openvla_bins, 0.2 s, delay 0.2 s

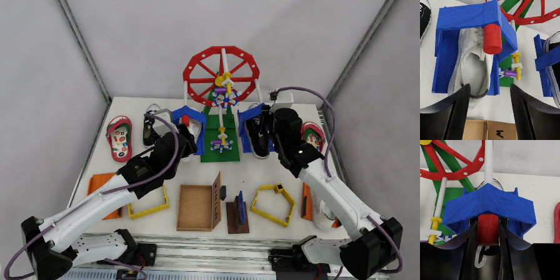R 195 -79 815, -6 -65 76, 100 -4 5, 26. L -86 -5 767, 9 -59 80, 93 -23 -27, 50. Camera 931, 3 -57 -82

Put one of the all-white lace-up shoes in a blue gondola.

128 128 128 128 128 128 0 127 125 132 140 128 117 147
